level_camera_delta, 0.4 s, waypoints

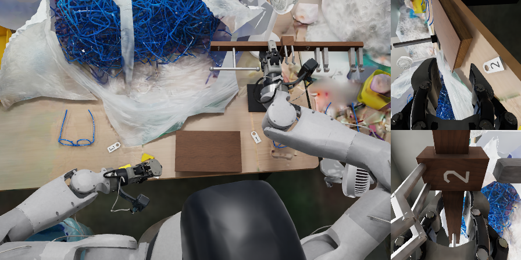R 228 831 569, 1 3 100, 1 100 -3, 31. L -123 1067 239, 87 40 28, -36 91 -19, 43. Camera 1144, 0 94 34, 100 0 0

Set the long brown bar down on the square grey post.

R500500500500500500469 L514509494504505499502
